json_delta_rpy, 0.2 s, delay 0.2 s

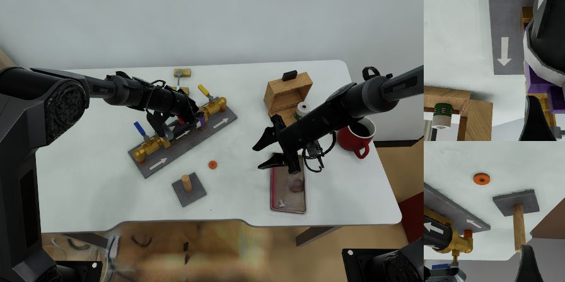R 260 -108 151, -10 66 -74, -99 -14 0, 45. L 443 57 104, 34 -51 -79, 83 57 -1, 39. Camera -10 0 728, 48 2 -87, -3 -100 -3

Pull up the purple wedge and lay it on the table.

{"left": {"grip": 0.40}}
